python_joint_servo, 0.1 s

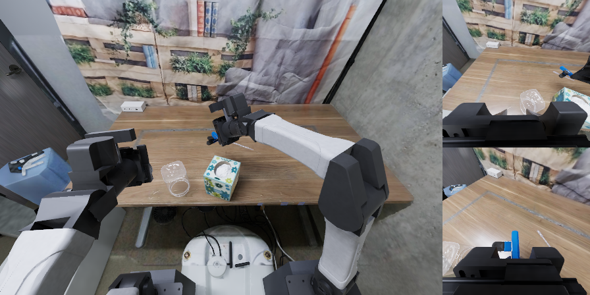R joints 29 112 97 -26 -2 0, 456 10 169, 65 40 -65, 51 -86 -2, 20. L joints 1 51 52 -32 -3 -3, 285 261 226, 86 7 -51, 9 -100 1, 44. Camera -16 33 627, 69 -2 -72, -5 -100 -1
right.servo_j([0.508, 1.950, 1.698, -0.461, -0.034, -0.004])
right.gripper.move(0.020)
left.servo_j([0.012, 0.887, 0.909, -0.552, -0.059, -0.052])
left.gripper.move(0.044)

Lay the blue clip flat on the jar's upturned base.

right.servo_j([0.565, 1.904, 1.685, -0.492, 0.000, 0.012])
right.gripper.move(0.013)
left.servo_j([0.125, 0.868, 0.868, -0.586, -0.054, -0.049])
